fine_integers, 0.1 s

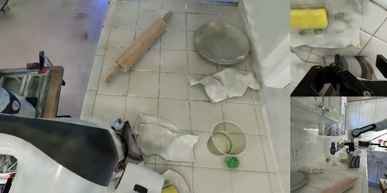R 458 -310 81, -8 23 -97, -94 -33 0, 65. Camera 508 -305 595, 3 45 -89, 100 -6 0
45836,-30988,8130,-24344,17268,2996,6490

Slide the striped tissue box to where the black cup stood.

46765,-29189,7051,-24030,17268,3315,6557
